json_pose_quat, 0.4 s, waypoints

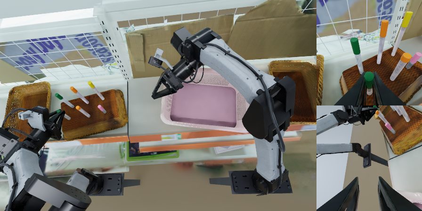R 278 55 217, -48 78 -39, 65 2 -76, 33. L 249 421 148, 89 -27 -36, -29 -96 -1, 13. Camera 10 11 760, 38 6 -92, -2 -100 -7
{"right": {"position": [0.278, 0.055, 0.217], "rotation": [0.552, -0.699, -0.455, -0.015], "gripper": 0.033}, "left": {"position": [0.249, 0.421, 0.148], "rotation": [0.082, 0.816, -0.124, 0.559], "gripper": 0.013}}

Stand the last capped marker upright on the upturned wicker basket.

{"right": {"position": [0.278, 0.055, 0.218], "rotation": [0.552, -0.698, -0.456, -0.016], "gripper": 0.034}, "left": {"position": [0.246, 0.416, 0.145], "rotation": [0.094, 0.812, -0.121, 0.563], "gripper": 0.000}}
